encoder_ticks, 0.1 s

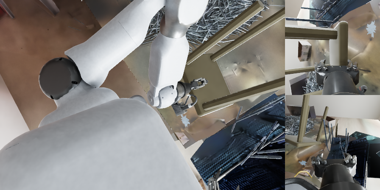R joints -123 66 69 136 30 -26 -26, 301 -316 755, 78 24 -58, 29 -96 -1, 88. L joints 138 84 -59 -123 -92 32 -62, 430 58 674, 70 -8 -71, -70 14 -70, 79. Camera 96 -2 1627, 9 15 -98, 87 -50 0
646,2799,2828,3591,2384,1747,1751,88,3614,3003,1374,648,1003,2411,1339,79

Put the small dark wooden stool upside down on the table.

646,2799,2828,3591,2384,1747,1751,88,3682,3006,1405,643,1020,2388,1296,88
